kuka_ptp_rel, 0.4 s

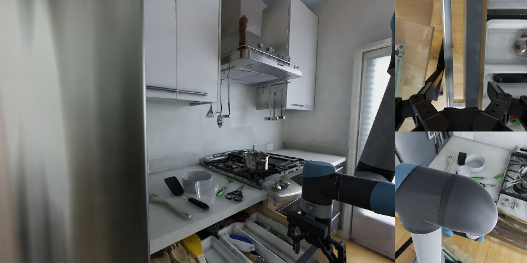R joints -160 -72 151 -169 -90 -85, 244 232 -49, 0 0 -100, 97 26 0, 80. Camera -65 718 379, 94 -34 -7, -34 -94 0

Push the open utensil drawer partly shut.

PTP_REL {A1 0.21, A2 -0.51, A3 2.11, A4 -1.61, A5 0.00, A6 0.21}
GRIP(80.4)
